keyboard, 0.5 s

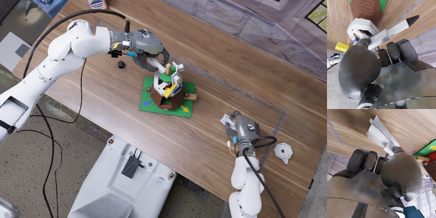R 278 871 150, -15 95 28, -63 13 -77, 12, tips -32 -155 234, -32 -174 235, -13 -152 139, 9 -147 136, 26 -157 126. L -15 708 321, 28 93 -25, 71 -2 71, 13, tips -33 147 234, -33 169 234, -12 143 142, 9 141 144, 23 151 131. Camera 956, 0 97 23, 100 0 0

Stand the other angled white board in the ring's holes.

R> a58 r22 s24 i10 e5 j7 x12 L> a6 s7 q11 x13
